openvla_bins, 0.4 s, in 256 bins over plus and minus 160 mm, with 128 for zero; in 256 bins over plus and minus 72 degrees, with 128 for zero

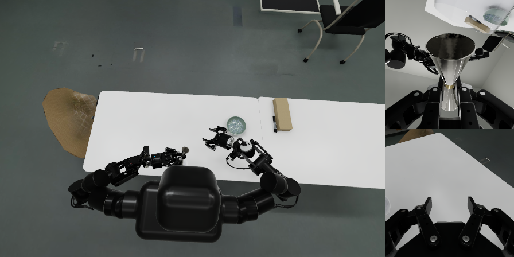R 83 35 1051, -69 -25 68, 57 -77 29, 70. L -50 142 949, 97 -17 16, -23 -70 68, 19. Camera 1212, 2 -34 -94

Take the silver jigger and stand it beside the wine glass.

128 128 128 128 128 128 209 130 103 147 73 132 119 0
